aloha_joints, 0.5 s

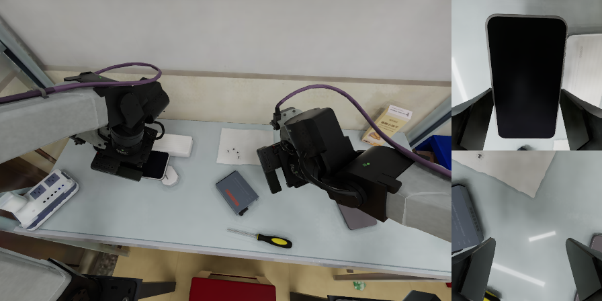R joints 38 83 51 -19 12 7, 292 -117 96, 60 21 -77, 43 -90 8, 87. L joints -20 98 70 -65 -27 -106, 296 252 87, 11 44 -89, 99 -10 8, 78. Camera 54 2 560, 52 6 -85, 7 -100 -3
[-0.348, 1.706, 1.224, -1.137, -0.465, -1.847, 0.90, 0.671, 1.456, 0.882, -0.335, 0.207, 0.122, 0.99]

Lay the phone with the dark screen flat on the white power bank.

[-0.355, 1.711, 1.212, -1.188, -0.471, -1.888, 0.43, 0.462, 1.291, 0.724, -0.371, 0.078, 0.000, 1.00]
